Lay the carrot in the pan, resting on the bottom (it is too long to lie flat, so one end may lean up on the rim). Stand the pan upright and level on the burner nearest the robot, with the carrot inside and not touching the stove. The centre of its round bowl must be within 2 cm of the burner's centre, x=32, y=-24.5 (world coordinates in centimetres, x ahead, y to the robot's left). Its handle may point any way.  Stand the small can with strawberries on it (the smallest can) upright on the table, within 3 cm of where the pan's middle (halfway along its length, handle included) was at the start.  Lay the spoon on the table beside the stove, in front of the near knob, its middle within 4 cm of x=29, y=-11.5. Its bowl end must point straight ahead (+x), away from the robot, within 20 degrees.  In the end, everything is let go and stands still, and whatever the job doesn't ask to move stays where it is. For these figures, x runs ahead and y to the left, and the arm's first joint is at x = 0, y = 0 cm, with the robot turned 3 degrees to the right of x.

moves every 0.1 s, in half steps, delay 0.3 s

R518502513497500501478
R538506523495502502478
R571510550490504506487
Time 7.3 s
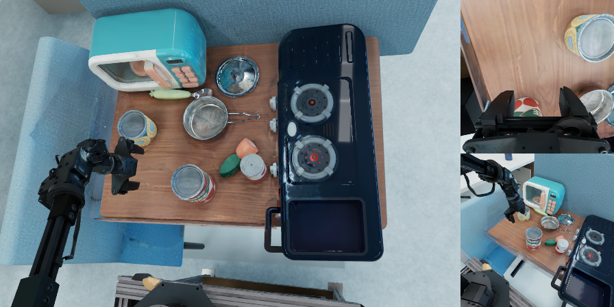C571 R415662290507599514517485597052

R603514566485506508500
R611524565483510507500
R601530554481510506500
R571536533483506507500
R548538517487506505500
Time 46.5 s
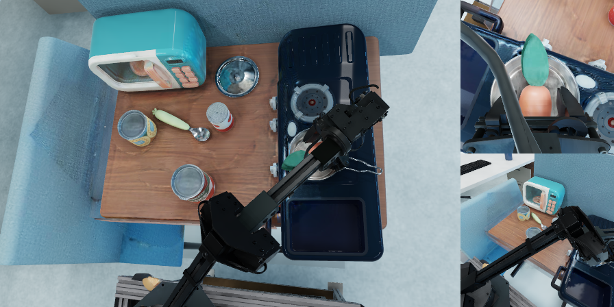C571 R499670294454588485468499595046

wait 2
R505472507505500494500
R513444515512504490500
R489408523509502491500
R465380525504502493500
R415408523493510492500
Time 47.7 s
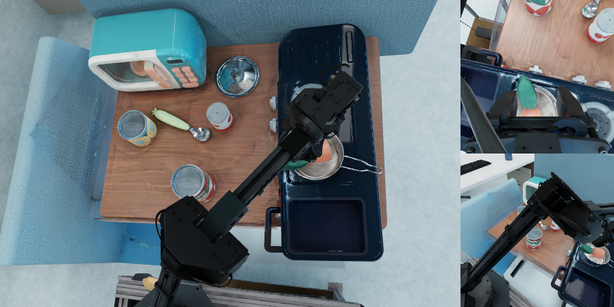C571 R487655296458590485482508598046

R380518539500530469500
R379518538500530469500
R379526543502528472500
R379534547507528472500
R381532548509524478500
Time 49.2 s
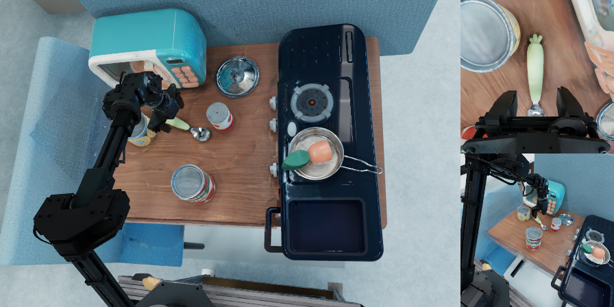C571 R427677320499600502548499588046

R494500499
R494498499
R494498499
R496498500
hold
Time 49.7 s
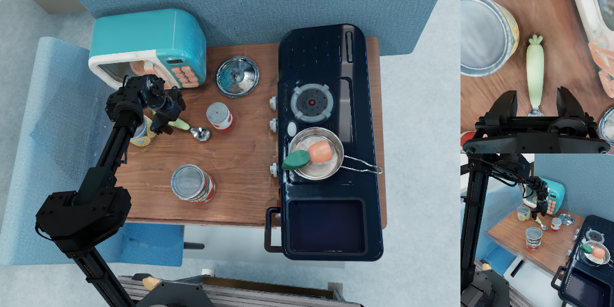C571 R427680320499600501548500588046

hold
hold
R499518497497502501500
R500536496
R499542497
R499542497
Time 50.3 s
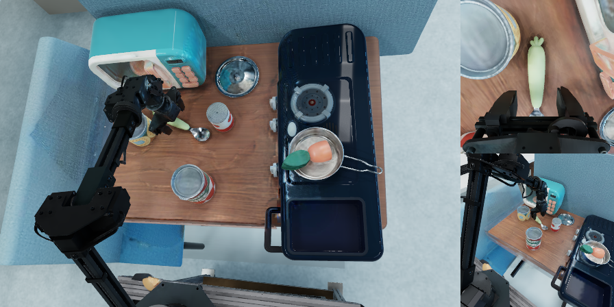C571 R426680320499600501548499588046

R498524499500500500460
R498510499500500500460
R498504499500500500468
R500502500500500500481
R500502500500500500481
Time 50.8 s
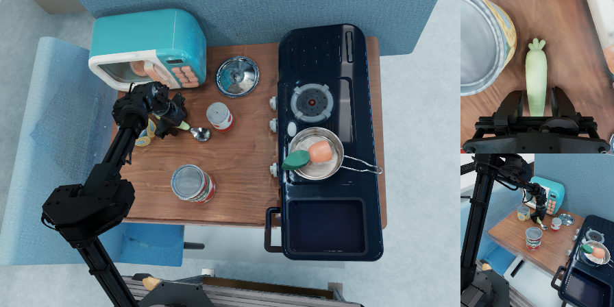C571 R426687320499600501549500587027

R500502500500500500481
R499472511506500501490
R497444523513500502490
R508438511504502500490
R519432498498504499490
R516454499
R509474504
R505486503
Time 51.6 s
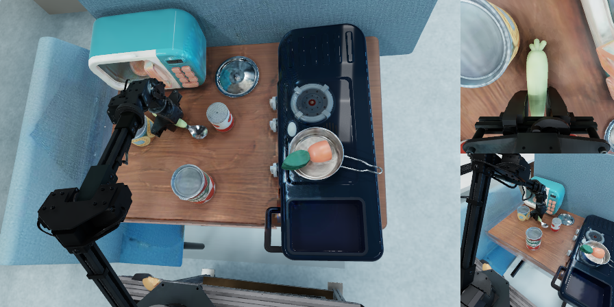C571 R426682319499600500548500587020

R505488504
R505488503
R505488503
R503490504
R503494504
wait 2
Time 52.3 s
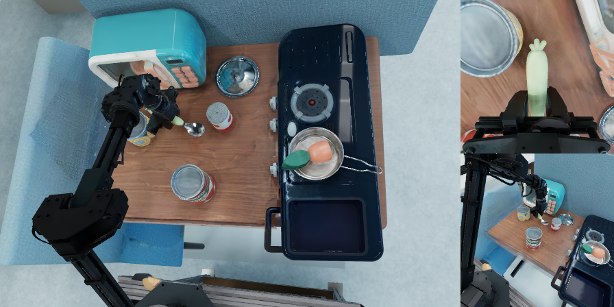C571 R426678319499600501548500588020

hold
R504488495502490501490
R508476493502478501490
R517450493504458500490
R523434489505444498490
R536436473501438498490
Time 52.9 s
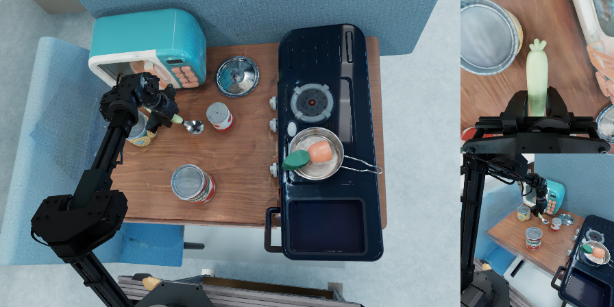C571 R426676320499600502544498590020

R544442459496434498490
R551464445492432498490
R556478441491432500490
R558494441493432501490
R560502447496432503490
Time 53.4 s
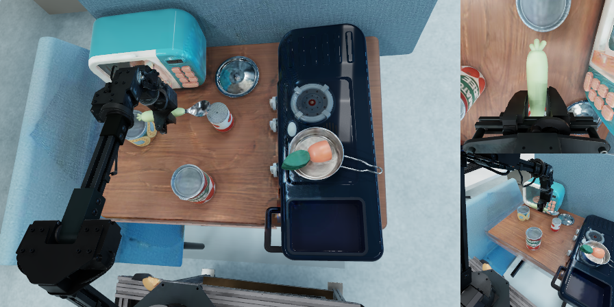C571 R433661315499600503487497599020

R560508447499432502490
R560510451501432503490
R559514449499434502490
R560518449499434502490
R559526453503438504490
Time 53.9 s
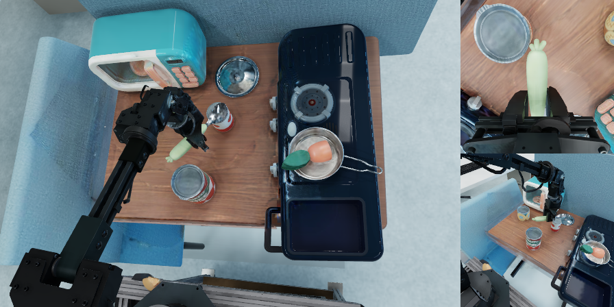C571 R446660302499600498428501569020

R556534458505444503490
R542546465501460503490
R530552470498472504490
R517568479496486505490
R509582482494498504490
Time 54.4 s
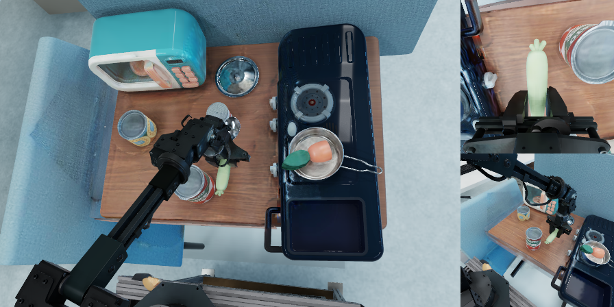C571 R460666292500600500401500516020

R495584488494498504490
R487576496496496505490
R489558499498496504490
R494544499499498502490
R493528496499500502517
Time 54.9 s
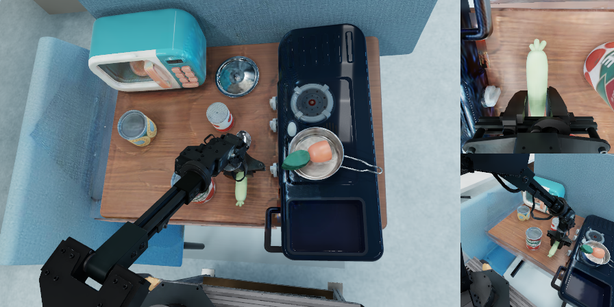C571 R464680290501600500400501506020

R494516495498500504517
R494512495498502504514
R495512497
R493512496
R495510497
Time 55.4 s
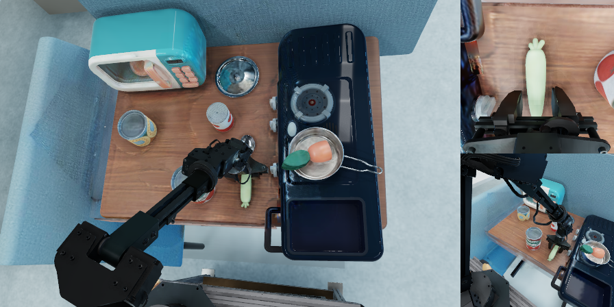C571 R464685290501600501400501505034

R495508496
R496506498
hold
hold
hold
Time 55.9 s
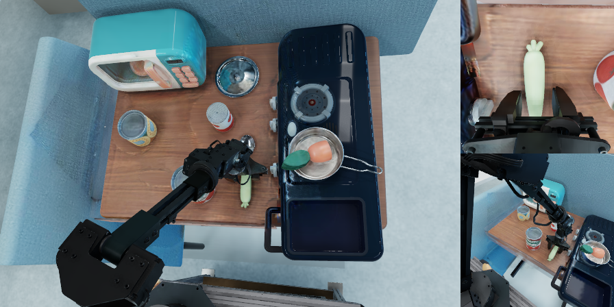C571 R464686290500600501400500506035

hold
R504476511506500496500
R509452522512498493500
R515420514510502494500
R520390505507506495500
R480386508507502495500
R436390513507496495500
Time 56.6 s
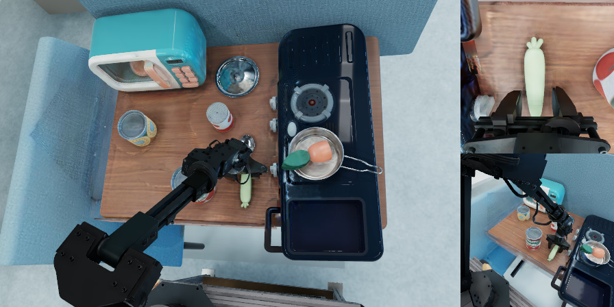C571 R464683290500600502400500506035

R411426501501496498500
R400458491496494500500
R427478491496494500500
R450484493496494498500
R470486498
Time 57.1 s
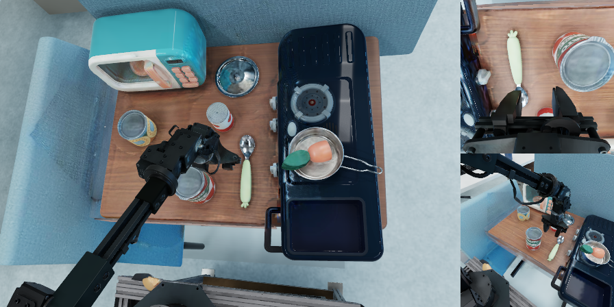C571 R453662291500600504400499510035

R479490497
R490492497
R496492498
R501492498
R501492498
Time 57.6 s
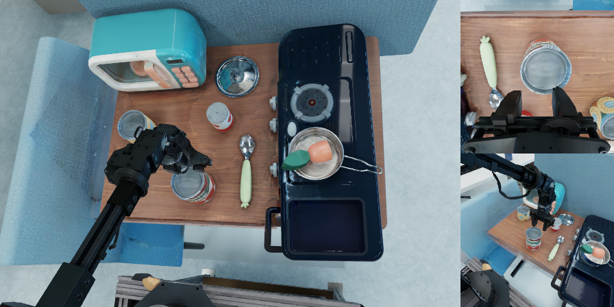C571 R443661290498600501400498507035

R501492498
R501492498
R501494498
hold
hold
hold
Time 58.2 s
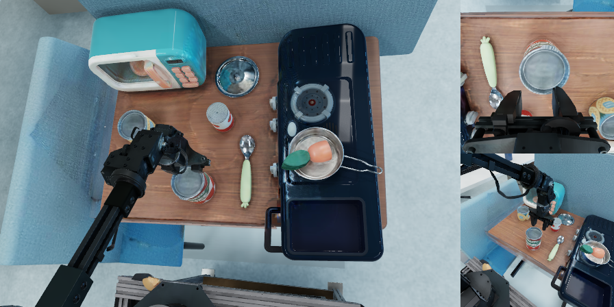C571 R442660289499600501400499507035

hold
hold
hold
hold
hold
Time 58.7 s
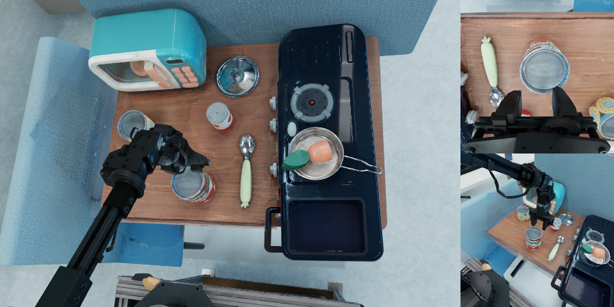C571 R442660289500600501400499507035

hold
hold
hold
hold
hold
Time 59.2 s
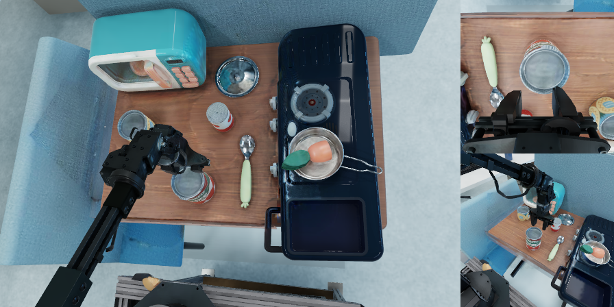C571 R442660289500600501400499507035

hold
hold
hold
hold
hold
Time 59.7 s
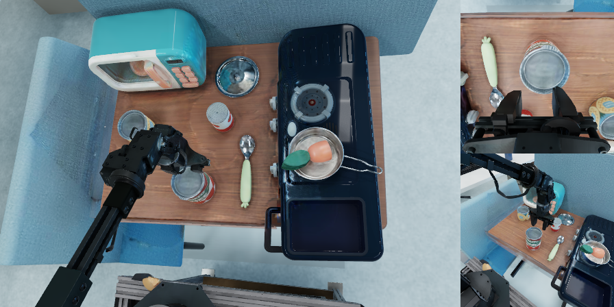C571 R442660289500600501400500507035

done
